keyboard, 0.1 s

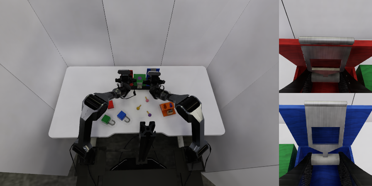R 113 871 637, 0 49 87, 100 0 0, 34. L -75 877 652, 0 50 87, 100 0 0, 34. Camera 1003, 2 86 50, 100 -2 0

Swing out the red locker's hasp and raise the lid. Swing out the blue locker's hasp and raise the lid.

R> f1 w1 x34 L> x34
